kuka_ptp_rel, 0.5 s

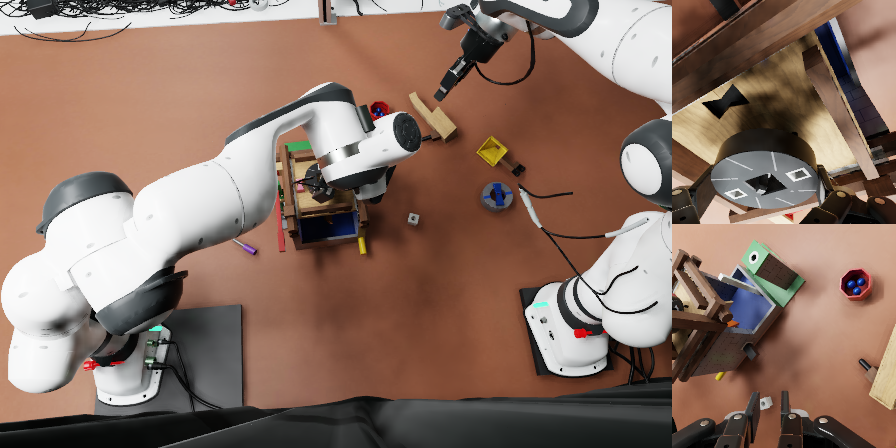R joints 63 9 -48 -115 40 107 -50, 478 -249 273, -27 47 -84, 67 -54 -51, 22. L joints -95 28 33 -97 10 104 50, 316 46 198, 22 45 -86, -89 45 1, 81. Camera -165 28 1171, 35 -1 -94, -6 -100 -1

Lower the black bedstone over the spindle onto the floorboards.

L: PTP_REL {A1 0.44, A2 0.34, A3 -0.59, A4 -0.47, A5 0.06, A6 0.83, A7 -0.37}
L: GRIP(40.7)
